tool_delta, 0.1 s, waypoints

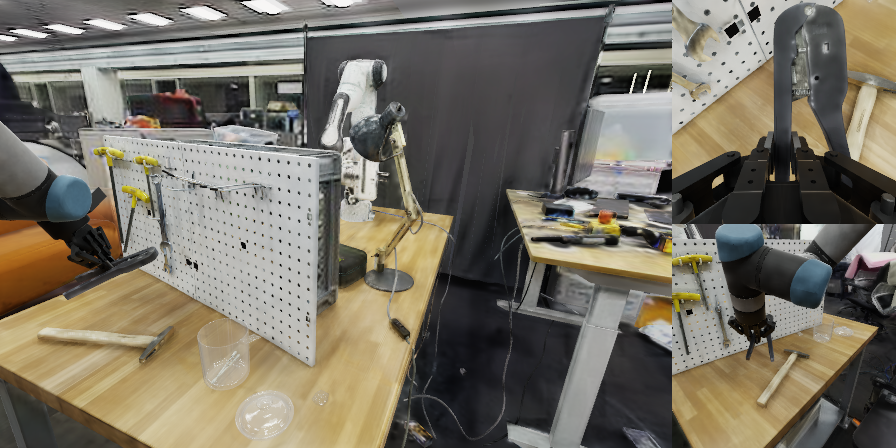R -504 328 686, 40 89 23, 27 13 -95, 13. Camera 468, 1 30 95, 100 -2 0

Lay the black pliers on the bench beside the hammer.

R486493512498496504487
